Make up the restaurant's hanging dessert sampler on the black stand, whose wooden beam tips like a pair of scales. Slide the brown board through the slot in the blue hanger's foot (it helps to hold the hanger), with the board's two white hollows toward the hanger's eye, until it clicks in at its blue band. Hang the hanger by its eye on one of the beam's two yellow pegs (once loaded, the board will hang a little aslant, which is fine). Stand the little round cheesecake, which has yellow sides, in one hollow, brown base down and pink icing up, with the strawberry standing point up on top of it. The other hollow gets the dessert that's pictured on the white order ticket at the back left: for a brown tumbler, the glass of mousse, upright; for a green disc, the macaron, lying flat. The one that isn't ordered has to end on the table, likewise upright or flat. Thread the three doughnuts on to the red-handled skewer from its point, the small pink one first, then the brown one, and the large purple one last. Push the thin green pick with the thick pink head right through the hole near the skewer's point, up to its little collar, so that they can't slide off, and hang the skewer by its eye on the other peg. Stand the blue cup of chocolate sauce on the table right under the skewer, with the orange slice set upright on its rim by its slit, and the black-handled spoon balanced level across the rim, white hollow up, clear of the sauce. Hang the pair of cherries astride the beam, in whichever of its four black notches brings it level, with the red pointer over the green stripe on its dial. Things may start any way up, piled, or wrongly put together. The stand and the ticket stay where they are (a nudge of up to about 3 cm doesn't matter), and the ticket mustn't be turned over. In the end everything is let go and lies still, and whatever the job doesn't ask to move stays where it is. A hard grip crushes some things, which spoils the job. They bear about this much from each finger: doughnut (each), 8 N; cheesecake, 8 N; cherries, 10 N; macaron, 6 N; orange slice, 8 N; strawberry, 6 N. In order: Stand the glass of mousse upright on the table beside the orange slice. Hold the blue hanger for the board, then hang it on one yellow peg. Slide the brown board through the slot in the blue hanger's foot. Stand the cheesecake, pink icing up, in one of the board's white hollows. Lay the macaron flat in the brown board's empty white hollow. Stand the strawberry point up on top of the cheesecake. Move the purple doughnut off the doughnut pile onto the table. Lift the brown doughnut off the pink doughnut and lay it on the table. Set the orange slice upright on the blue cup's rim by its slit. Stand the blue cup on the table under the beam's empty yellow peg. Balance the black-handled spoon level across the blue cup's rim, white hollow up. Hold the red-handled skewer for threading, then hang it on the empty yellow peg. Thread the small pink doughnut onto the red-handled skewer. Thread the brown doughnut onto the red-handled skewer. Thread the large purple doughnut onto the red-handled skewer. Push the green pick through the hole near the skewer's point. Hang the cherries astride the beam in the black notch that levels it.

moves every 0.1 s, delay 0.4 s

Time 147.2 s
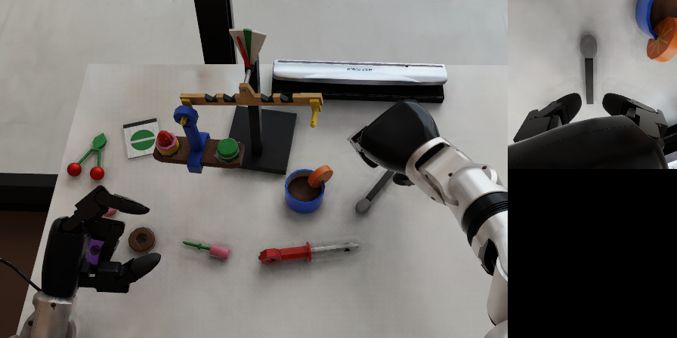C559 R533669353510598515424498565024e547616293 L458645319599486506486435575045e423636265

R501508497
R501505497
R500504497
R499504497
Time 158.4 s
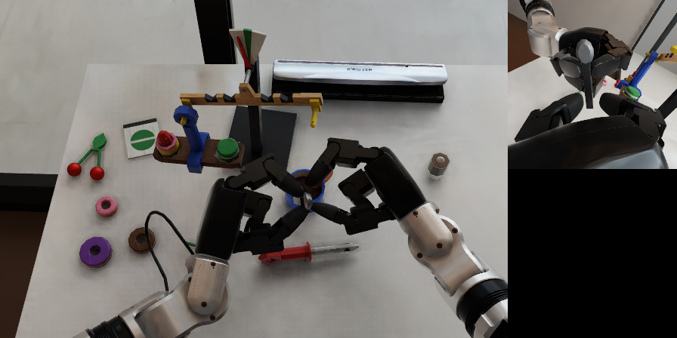C559 R506648333402518490483458589018e552629278 L502643326600494505493451587007e438640276

R518493490499496479500 L501507500505509520496
R518493490499496479500 L500507503505508520496
R519492490500496478500 L499508505505508520496
R520493491500496478500 L499508506505508521496
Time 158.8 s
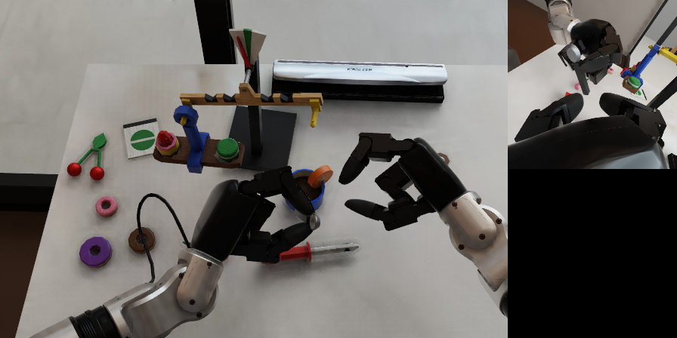C559 R517645331408537488473462588018e559621275 L503645323598518489519446582007e434636279

R521493492500496478500 L498508507505508521496
R522495495500496478500 L497509508505507521496
R524497496500497478500 L497509508505507521496
R525502499500497478500 L496509509506506521496
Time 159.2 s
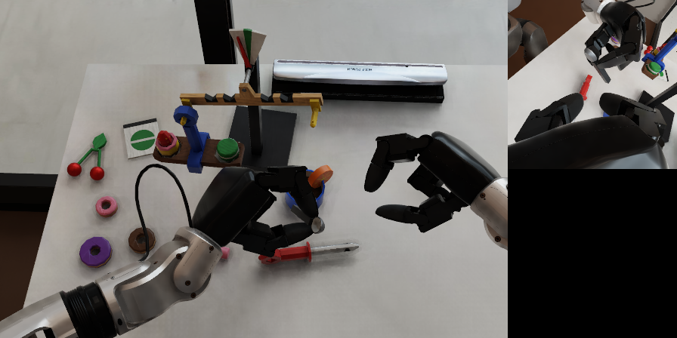C559 R524643328420558484461471587018e564612273 L503646324591538481538448576007e432632284

R527505500500497477500 L496508510506506521496
R529510504500497477500 L495508510506506521496
R533514505500498476500 L495507510506506521496
R523510504500499484500 L496508511506506520496
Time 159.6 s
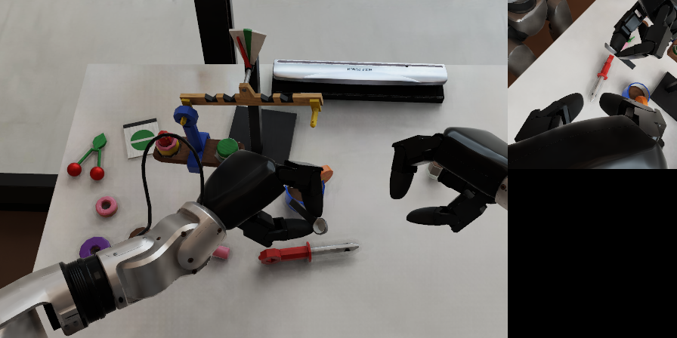C559 R532642325442579479448485584018e567604271 L504649326574561474560456567007e433627290

R512505502500500493500 L497508513506506520496
R504501501 L497510517506505521496
R503499502 L498510518506504521496
R502499502 L498511521506501520496
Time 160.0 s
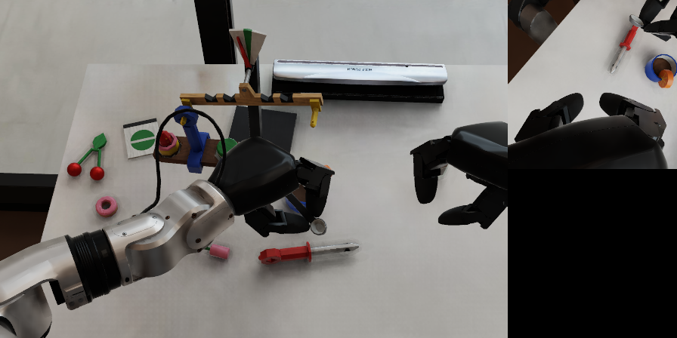C559 R541645326465591476442499582018e567603272 L503651328555579472575468557007e436622294

R502499502 L497511522507498518496
R502499501 L496509520506497515496
R501499501 L496506519505497512496
L496504518505497510496
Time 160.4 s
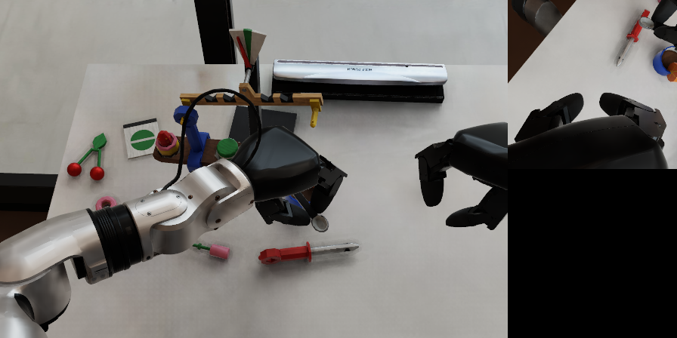C559 R542646326466591476442500581018e567603272 L505654331535590473585482550007e441618298

L496503516505497508496
L496502515504498507497
L497501514504498507497
L496501515504498507497
